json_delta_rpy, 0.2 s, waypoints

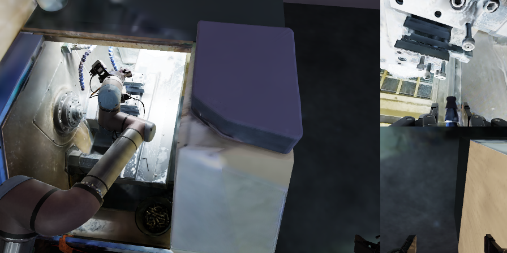R 378 -446 427, 48 1 -88, 0 100 1, 87. L 1006 394 194, 82 24 -52, -31 95 -7, 35. Camera 265 -14 1122, 47 5 -88, 11 -99 0

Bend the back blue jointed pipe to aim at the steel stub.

{"left": {"position": {"x": 3.9, "y": 1.2, "z": -2.3}, "rotation": {"roll": 0.0, "pitch": 0.1, "yaw": 0.0}, "grip": 0.00}}
